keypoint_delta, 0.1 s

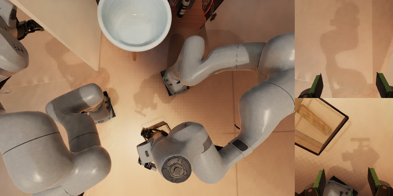R 85 636 -149, -3 100 1, -91 -3 42, 71. L -459 570 316, -17 88 45, 93 0 36, 88. Camera 962, 9 100 5, 100 -9 0

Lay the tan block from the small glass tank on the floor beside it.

R514523475513497505496502487
